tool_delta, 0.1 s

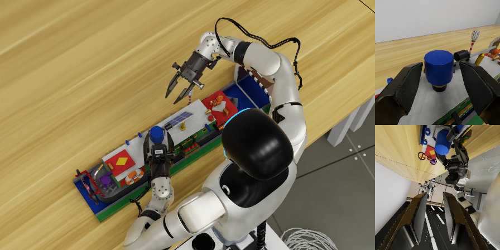R -40 1284 762, -59 51 -63, 80 27 -53, 23. L -81 1405 709, -9 6 99, 100 0 9, 50. Camera 1554, 0 88 47, 100 0 0

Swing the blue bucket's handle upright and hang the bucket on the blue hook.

R500500500500500500499 L501496502501500500501
